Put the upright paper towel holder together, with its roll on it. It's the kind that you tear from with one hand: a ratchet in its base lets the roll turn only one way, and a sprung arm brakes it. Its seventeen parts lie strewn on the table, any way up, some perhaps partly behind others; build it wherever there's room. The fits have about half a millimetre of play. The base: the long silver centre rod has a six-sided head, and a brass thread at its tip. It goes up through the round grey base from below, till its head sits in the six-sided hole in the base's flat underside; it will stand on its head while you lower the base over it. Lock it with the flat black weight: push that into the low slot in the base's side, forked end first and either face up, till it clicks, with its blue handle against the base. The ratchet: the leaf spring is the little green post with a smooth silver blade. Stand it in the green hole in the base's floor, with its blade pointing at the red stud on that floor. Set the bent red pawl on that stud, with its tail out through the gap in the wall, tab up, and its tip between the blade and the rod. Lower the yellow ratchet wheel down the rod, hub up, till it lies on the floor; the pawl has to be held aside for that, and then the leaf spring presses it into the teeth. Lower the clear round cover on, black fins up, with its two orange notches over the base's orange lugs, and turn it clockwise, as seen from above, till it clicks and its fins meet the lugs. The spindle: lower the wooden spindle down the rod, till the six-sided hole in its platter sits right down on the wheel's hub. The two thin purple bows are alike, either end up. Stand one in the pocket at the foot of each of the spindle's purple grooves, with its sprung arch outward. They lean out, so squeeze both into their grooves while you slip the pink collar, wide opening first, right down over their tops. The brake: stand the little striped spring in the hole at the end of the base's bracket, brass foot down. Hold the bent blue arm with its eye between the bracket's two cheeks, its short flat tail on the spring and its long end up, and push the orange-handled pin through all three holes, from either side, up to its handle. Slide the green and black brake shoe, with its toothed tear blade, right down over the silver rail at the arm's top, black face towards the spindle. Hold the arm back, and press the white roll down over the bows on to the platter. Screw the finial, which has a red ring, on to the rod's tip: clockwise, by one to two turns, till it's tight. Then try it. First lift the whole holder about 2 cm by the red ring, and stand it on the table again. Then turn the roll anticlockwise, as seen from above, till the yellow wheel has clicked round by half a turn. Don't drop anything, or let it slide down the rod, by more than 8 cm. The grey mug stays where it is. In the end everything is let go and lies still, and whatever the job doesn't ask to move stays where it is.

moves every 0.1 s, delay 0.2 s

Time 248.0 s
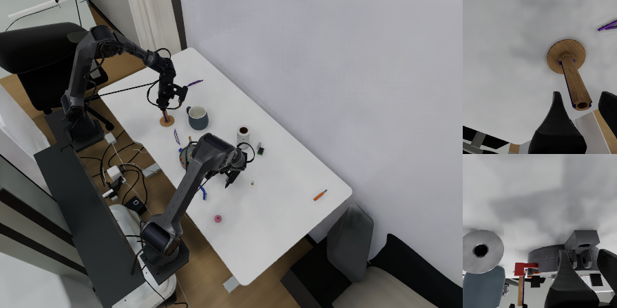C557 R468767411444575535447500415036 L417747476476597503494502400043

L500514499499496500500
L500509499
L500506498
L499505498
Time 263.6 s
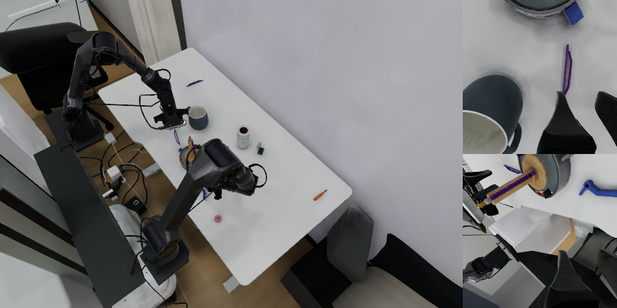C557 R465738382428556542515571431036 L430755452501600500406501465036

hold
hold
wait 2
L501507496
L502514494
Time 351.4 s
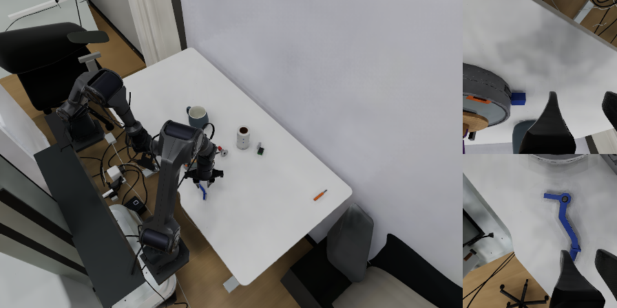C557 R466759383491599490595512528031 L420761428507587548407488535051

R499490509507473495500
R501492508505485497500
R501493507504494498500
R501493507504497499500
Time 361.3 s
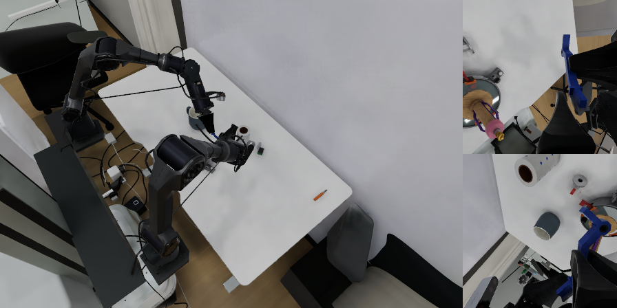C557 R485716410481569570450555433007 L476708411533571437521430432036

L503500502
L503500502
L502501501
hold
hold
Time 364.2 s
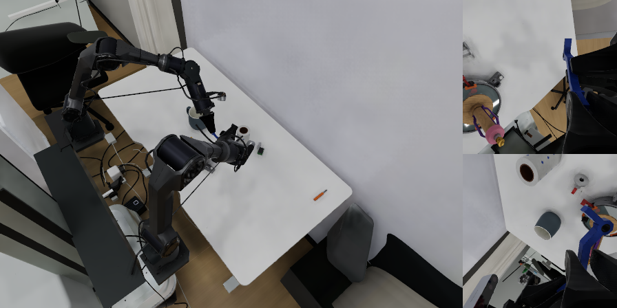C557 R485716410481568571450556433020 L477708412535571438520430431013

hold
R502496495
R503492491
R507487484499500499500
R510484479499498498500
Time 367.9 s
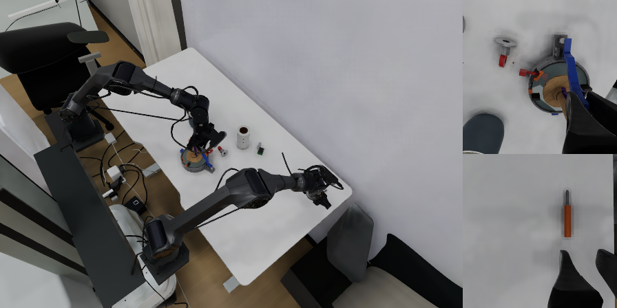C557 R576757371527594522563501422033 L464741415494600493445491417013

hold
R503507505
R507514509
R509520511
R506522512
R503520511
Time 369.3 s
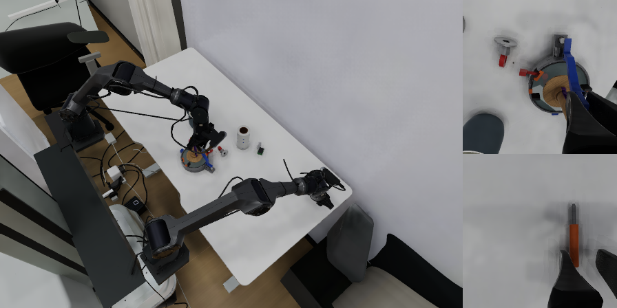C557 R582769376528593522563500422033 L464741415494600493445491417013

R497507505
R496505504
R495503504
R495501504
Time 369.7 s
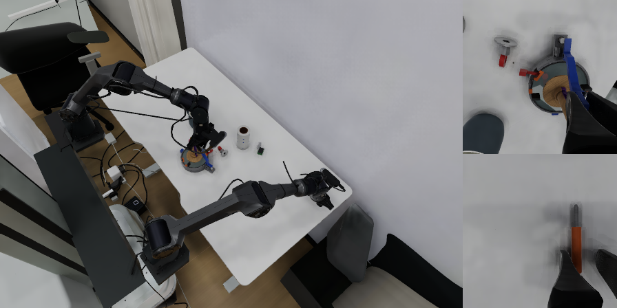C557 R583771376528593522563500422033 L464741415494600493445491417013

R495501504
R495501504
R495501503
R496501502
R497500502
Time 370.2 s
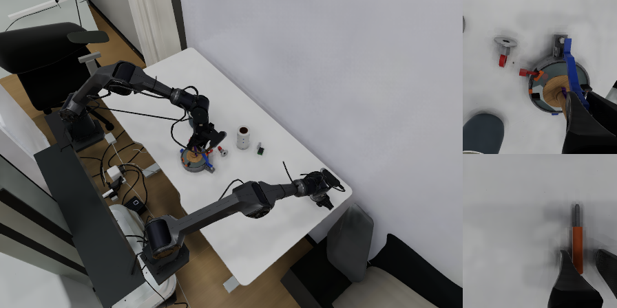C557 R583771376528593522563500422033 L464741415494600493445491417013

R497500501
R497500501
R498500501
hold
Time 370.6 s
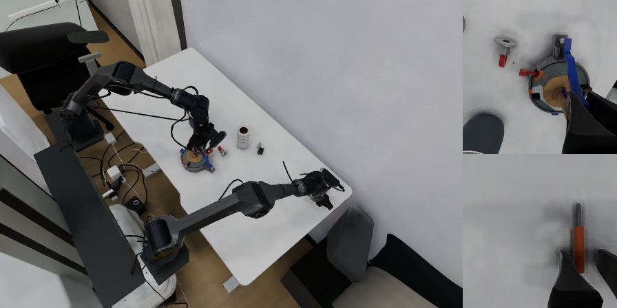C557 R582771376528594522562500422033 L464741415494600493445491417013

hold
R499500499500499500467
R500501499500500500467
R501501500500500500481
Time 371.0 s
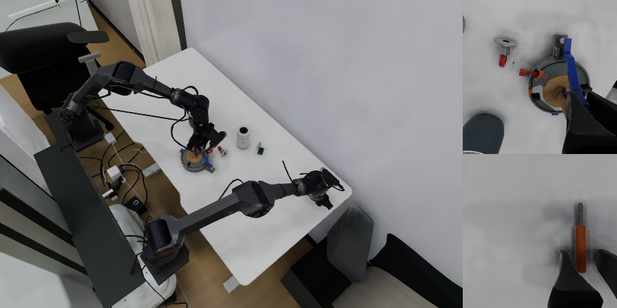C557 R582771376527594522563500422019 L464741415494600493445491417013

R501500500500500500491
R501500500500500500491
R501501500500500500491
hold
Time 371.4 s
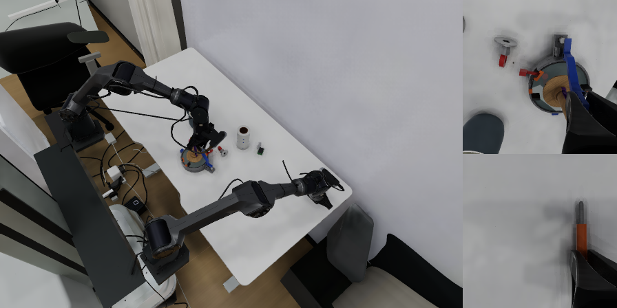C557 R582771376527594522563500422009 L464741415494600493445491417013

hold
hold
hold
R499493499
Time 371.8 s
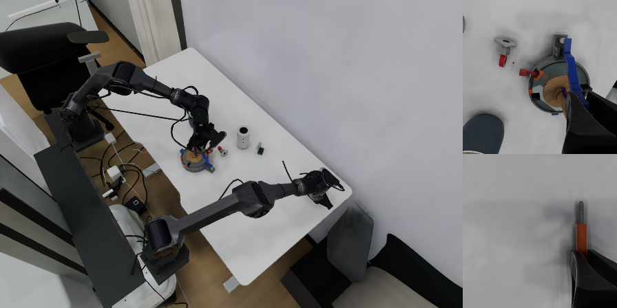C557 R582771377527594522563500422009 L464741415494600493445491417013

R498486499
R492482495498502500491
R489478493496503499491
R480482488494505498491
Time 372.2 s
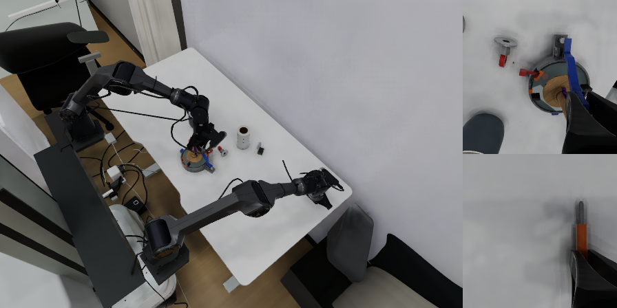C557 R579770375524595520563501422009 L464741415494600493445491417013

R472487485493506497491
R462490482493505497491
R455491480494504498491
R449490480495502498491
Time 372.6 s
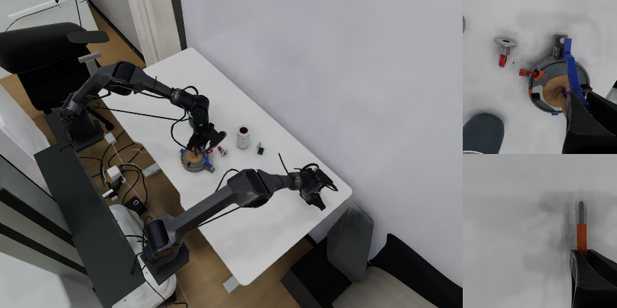C557 R569766370524596510558494419009 L464741415494600493445491417013

R445488480497501498491
R441488480499499499491
R439488481500498499491
R437488482501498501491
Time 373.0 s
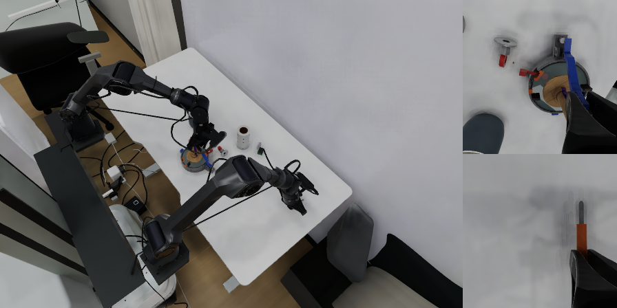C557 R549764362523597504557490419009 L464741415494600493445491417013

R436488483503498502491
R435488484504497503491
R434489484504497503491
R438490495509496501491
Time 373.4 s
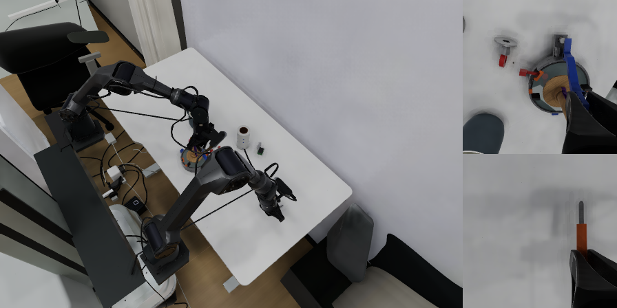C557 R527760355519598504559492420009 L464741415494600493445491417013

R440492505514496500491
R445491525523495499491
R447490539529495499491
R445485546532495504491
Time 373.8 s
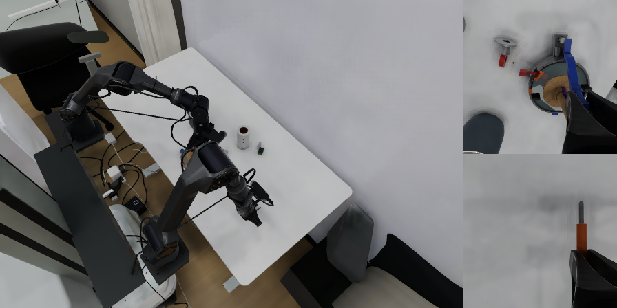C557 R507758354516597516563502422009 L464741415494600493445491417013

R442481546533495508491
R437476540530497514491
R434473535529497518491
R430470527525497523491
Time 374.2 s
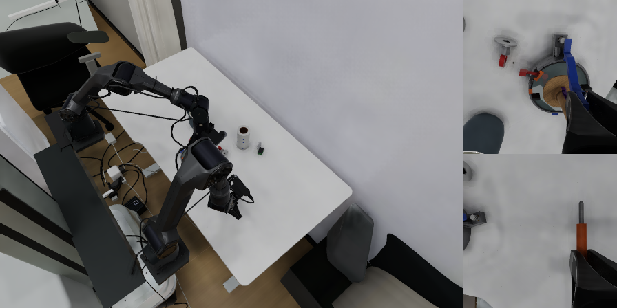C557 R489754368509587548565532431009 L464741415494600493445491417013

R429466522524497525491
R437473520519496525491
R446479521516494522491
R466503527510491515491
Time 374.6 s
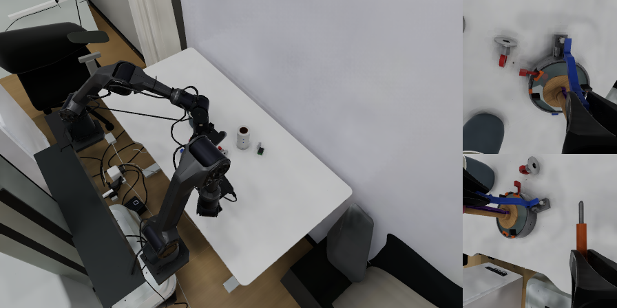C557 R468745376487572568555562444009 L464741415494600493445491417013

R481522532506489509491
R493540538503488503491
R496549539501488500491
R494546532501489499491
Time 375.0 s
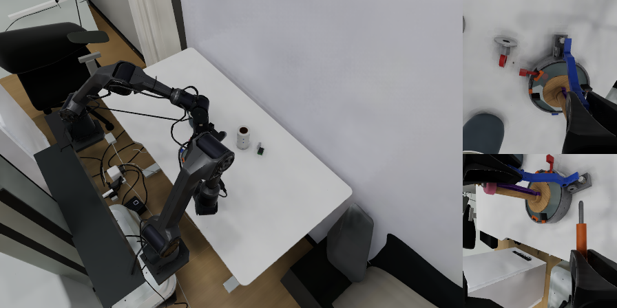C557 R460751385470565570551572454009 L464741415494600493445491417013

R494540525500490498491
R495524513500494499491
R497511505500497500491
R498502500
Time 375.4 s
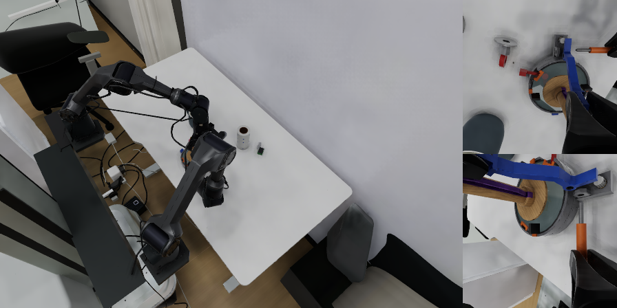C557 R458765395464565567558572461009 L464741415494600493445491417013

R498500499
R498499499
R498499499
hold
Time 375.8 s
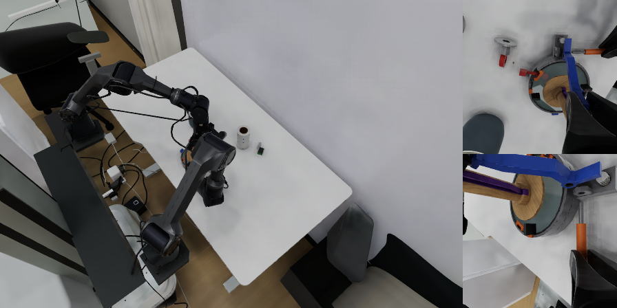C557 R458766395463566566558572461009 L464741415494600493445491417013

hold
L501501500
L501502500
L501504500501500499490
L501506500
L501506499
L500507499
L501506499
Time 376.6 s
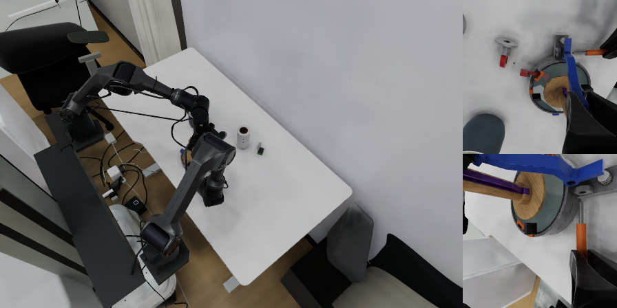C557 R457766395463565566558572461009 L464741416494600494445491417013

L501505500
L502503501
L502503502
L502503502
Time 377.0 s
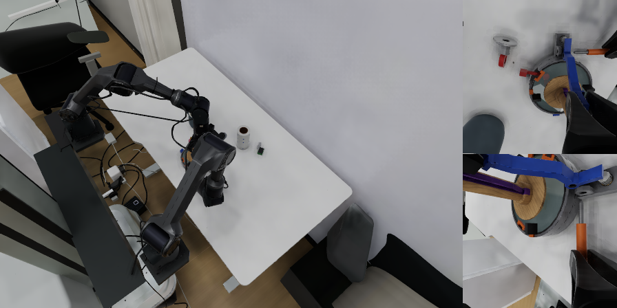C557 R457766395463565566558572462009 L463742416493600494445491417013

L502502502
L502502501
L502502501
L502502501
L502502501
L501502501
L501502500
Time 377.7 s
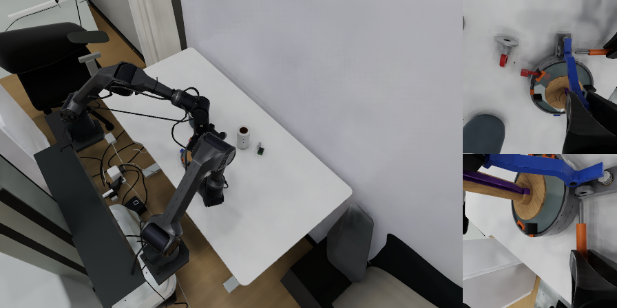C557 R457766395463565566558572462009 L464743416494600494445491417013

L501502500
L501502500
hold
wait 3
L499500499501500500490
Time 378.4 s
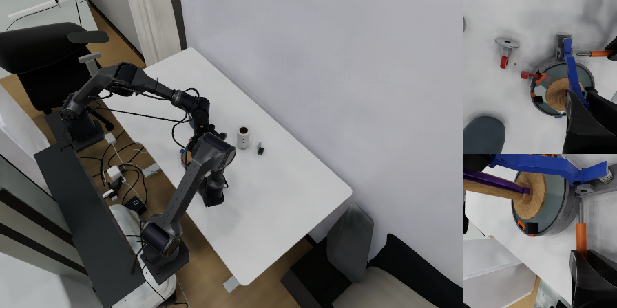C557 R458766395463565566558572462009 L464743416494600494445492417013

L499501497502500499490
L499503496503500498490
L499503495504501497490
L499503494504500496490
L499504494504500497490
L500506494503500497490
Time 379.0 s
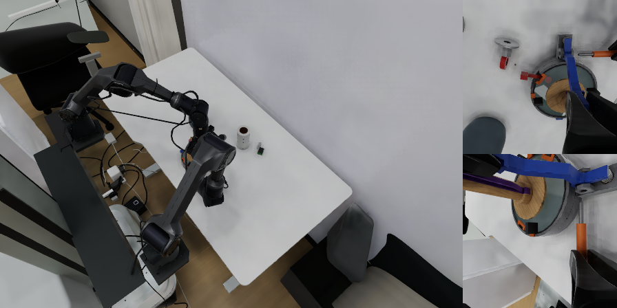C557 R458766395463565566558572462009 L464745416497600497444496417013

L500506495503500498490
L500505496
L500503497
L499503497
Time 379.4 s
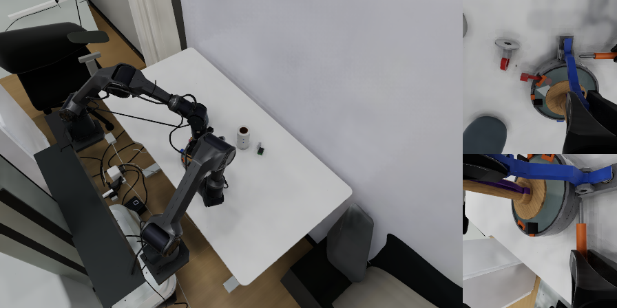C557 R458766395463565566558572462009 L464746415499600501443500418013

L499503497
L499503497
L499502498
L499502498
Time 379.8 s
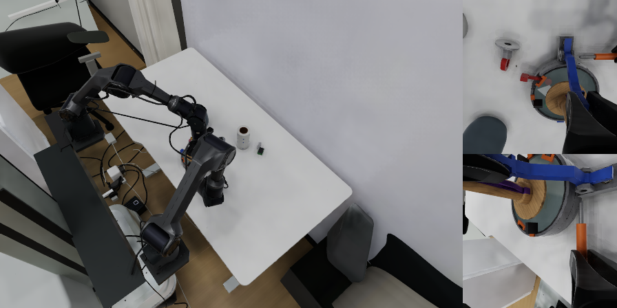C557 R458766395463565566558572462009 L464746415499600501444501417013

L499501499
hold
R501500500
R502500501
R504500502501501499491
R505500503
R506500504501502499491
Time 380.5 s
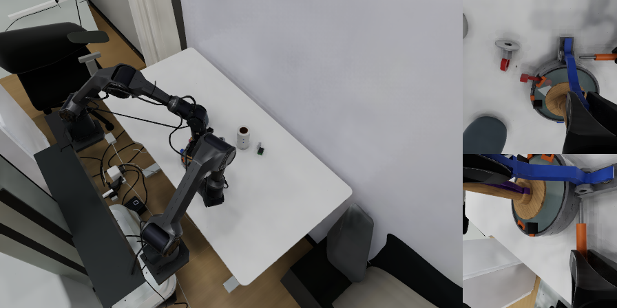C557 R458765395463565566558572462009 L464746414499600501444501417013

R506500505
R506500505
R505500504
R505500504
R504500504
R504500504
R503500503
R502500502
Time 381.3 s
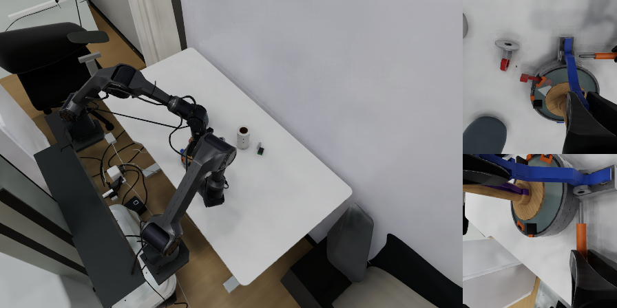C557 R458766395464565567558572461009 L464746414499600501444501417013

hold
hold
hold
hold
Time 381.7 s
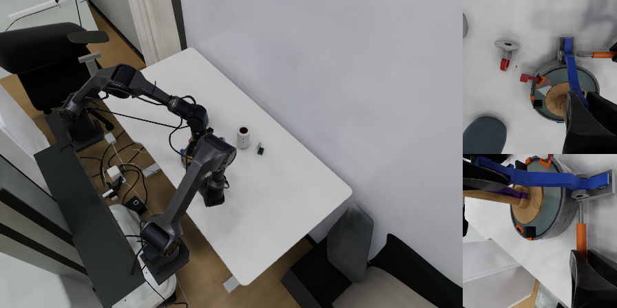C557 R459766396465565567557572461009 L464746414500600502444501417013

R500499501
R501498502
R501498502
R501498502
R500498501
R500498501
R500498501
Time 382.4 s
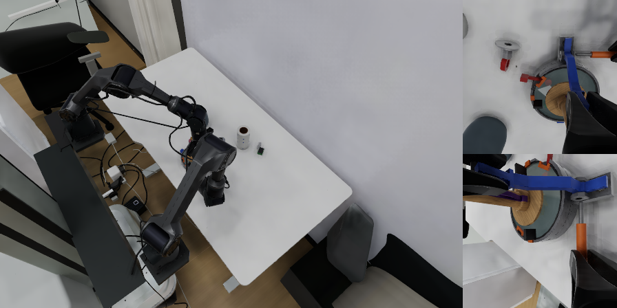C557 R459766396465565568557572460009 L464746414500600502444501417013

R500498501
hold
hold
hold
hold
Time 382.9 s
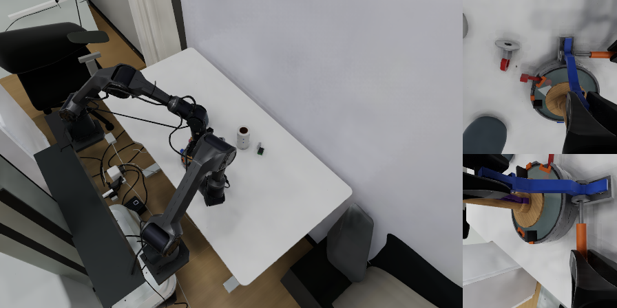C557 R460765397465565568557572461009 L464746414499600502444501417013

hold
hold
hold
R499500501
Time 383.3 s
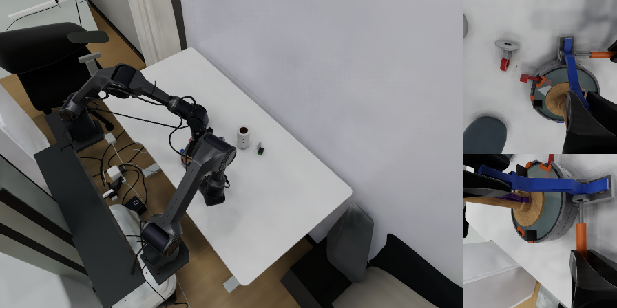C557 R459765396465565567557572461009 L464746414499600502444501417013

R498500502
R500500503
R501501504
R503501505
R503501504
R503500505
R503499505
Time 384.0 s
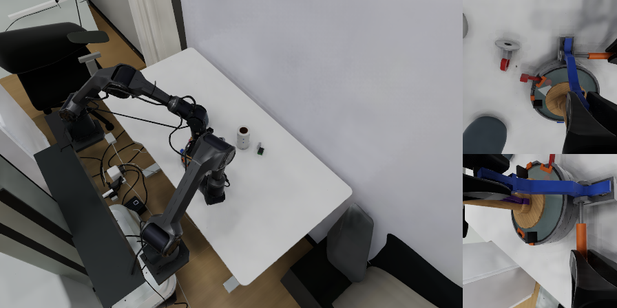C557 R460765398465565567557572460009 L464746415499600502444501417013

R502499504
R501499502
hold
hold
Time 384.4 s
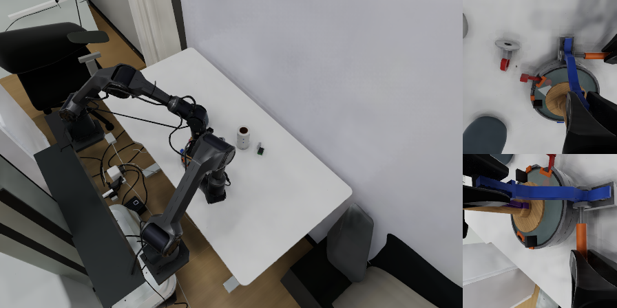C557 R460766398465565567557572460009 L464746414499600502444501417013

hold
R502499502
R503499504
R504499505
R504499506
R505499508
R506499509
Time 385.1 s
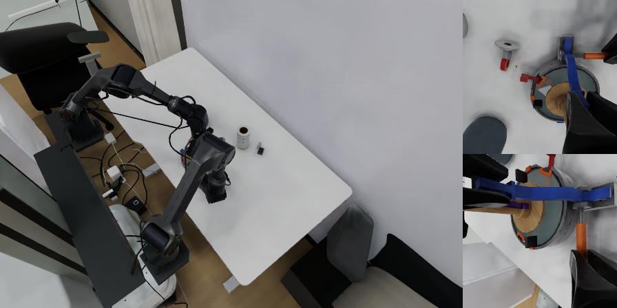C557 R460766399464566566557572460009 L464746415499600502444501417013

R508499510
R508499511
R509499512 L499501498
R508499511 L499501498
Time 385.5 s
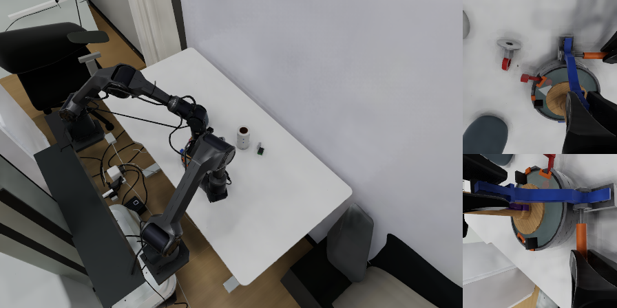C557 R461766400464566566557572460009 L464746415500600502444502417013

R504499507 L499501498
R503499505 L499501498
R504499505 L499501498
R504499505 L499501498
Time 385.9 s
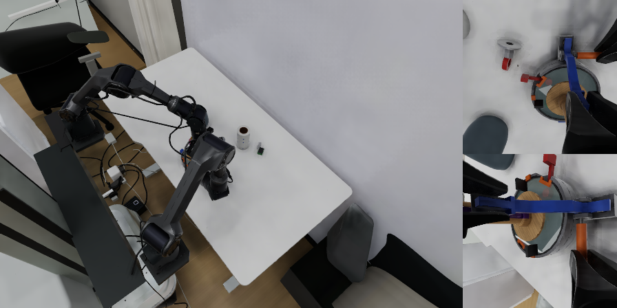C557 R462766401464566566557572460009 L464746415500600502444502417013

R504499505 L500501498
R504499505 L499501498
R504499505 L499501498
R504499505 L499501498
R505498505 L500501498
R505498505 L499501498
R505497504 L499501498
R505497504 L499501498
R504497504 L500501498
R504497504 L499501498
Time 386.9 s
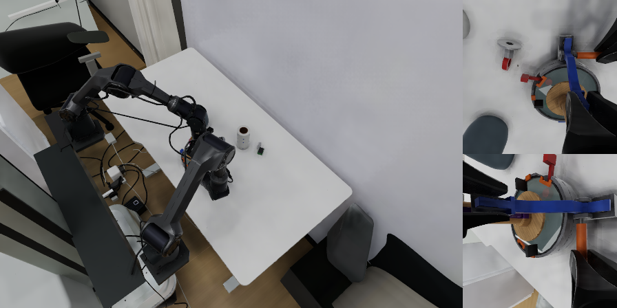C557 R462766401464566566557572460009 L464746415500600502444502417013

R504497504 L500501498
R504497504 L500501498
R504497504 L500501498
R504497504 L499501498
R504497504 L499501498
R503497504 L500501498
R503498503 L499500498
R503498503 L499499498
R502498502 L499500498
R501498502 L498500498
R501498501 L498500498
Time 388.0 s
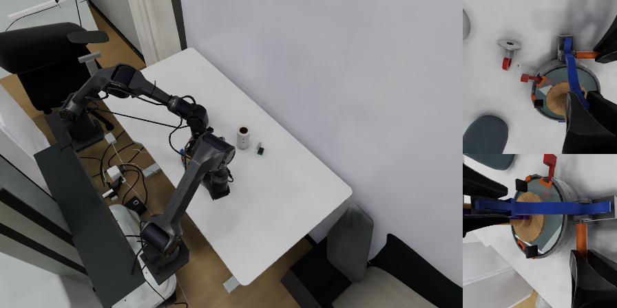C557 R463766402464566566558571460009 L464746415500600502444502417013

R501498501 L499500498
R501498501 L498500498
R501498501 L498500498
L498500498
L499500498
L498500498
R501499501502499499491 L498500498
R501499501503497499491 L498500498
R501499502503497499491 L498500498
R501499503502497499491 L497500499
R500499504502498499491 L497500499
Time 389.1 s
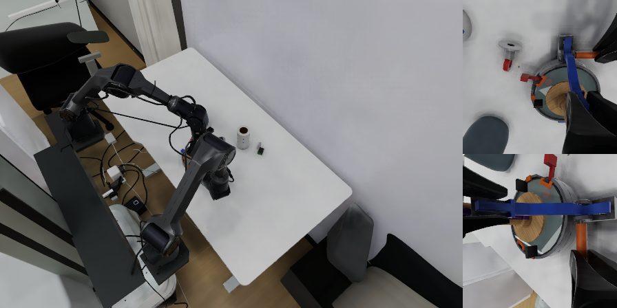C557 R464766402464566566558571461009 L464746415501600502444502417013

R500499504 L498500499
R500499504 L498500499
R499499503 L498500499
R499499503
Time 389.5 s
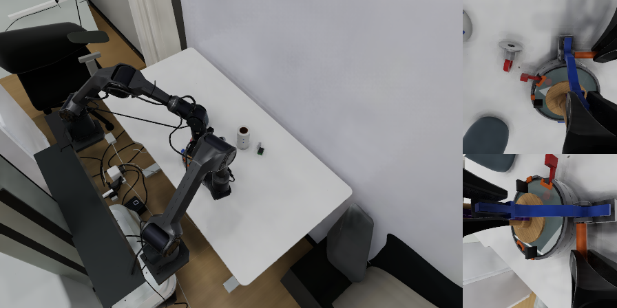C557 R464766402464566566559571461009 L464746415501600502444502417013

R499499503
R499499503
R499499502
R499499502
R499499502
R499499502
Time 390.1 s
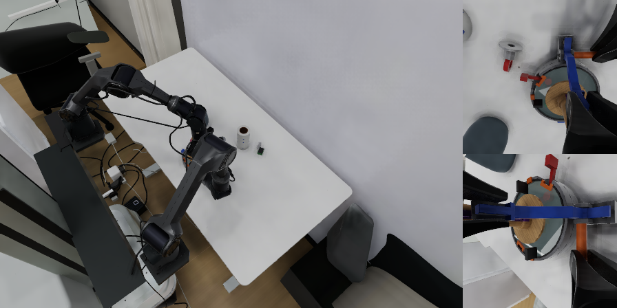C557 R464766402464566566559571462009 L464746415501600502444502417013

R498499502
R498499501
R499499501
R498499501
R499499501
R499499501
L499500499500500500521
L499500499500500500521
L501499499500500500517
R498503496 L509497506500500496500
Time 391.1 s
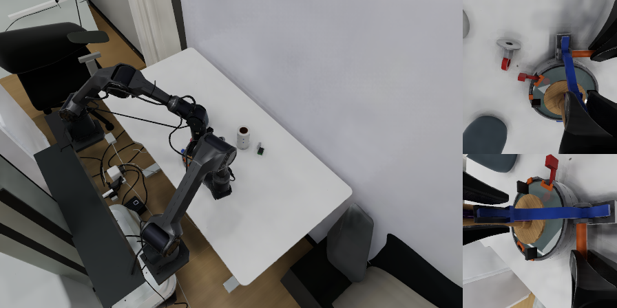C557 R465765404464564568560572465009 L462747413497600501444499417031

R497505493496500501491 L512496510501499496500
R497505494497500501491 L511496509501499496500
R498505494497500501491 L509496507501499496500
R498504494 L507498505501499497500
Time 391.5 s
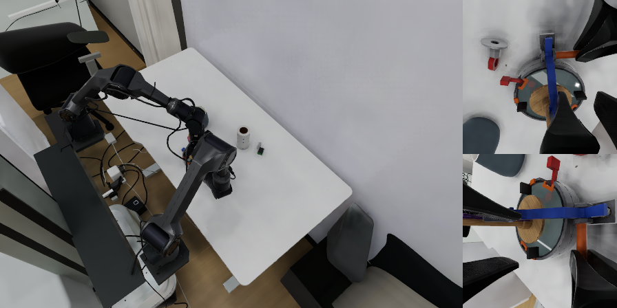C557 R465764405464563569560572465009 L461747412497600500443499418033

R498504495 L506498503
R498503495498500500514 L504498501
R499503496498500500513 L502498500
R499502497499500500510
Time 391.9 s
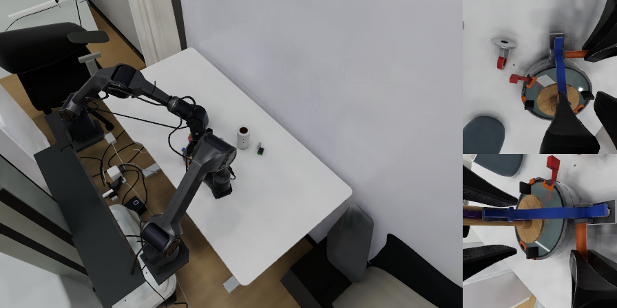C557 R465765404464564568560572465011 L463747414499600501444500417033

R499503497
R499504497
R499503497
R499503498
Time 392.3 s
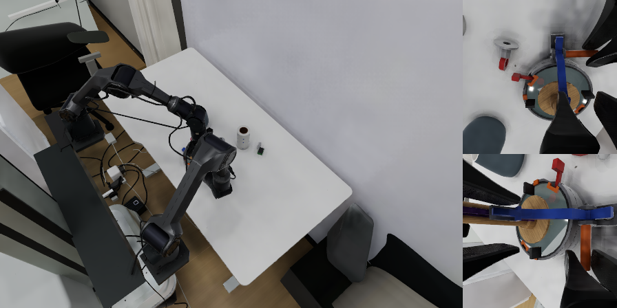C557 R465764404464563568560572465021 L463746414500600501444501417033

R499503498
R499503498
R499503498
R499502498
R499502498
R499502498
R500502499
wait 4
R503497495 L499495499
R505494491 L499490499
R513490487500500498500 L499481499
R518486485501499495500 L498475499
R531487493502498488516 L497473499
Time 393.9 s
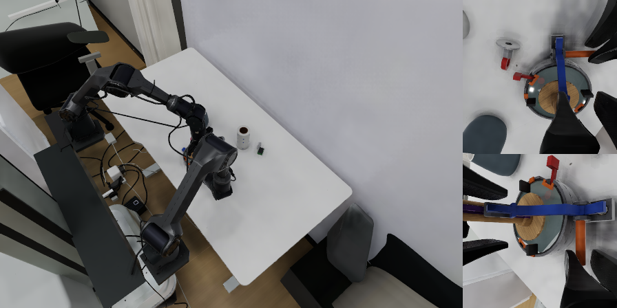C557 R466764402464564568559572463021 L464744414501600501444502417033

R540489501502498483516 L497474498
R550491513501497476509 L499482498
R556491523501497472500 L499490498
R562488529501498470500 L499496499
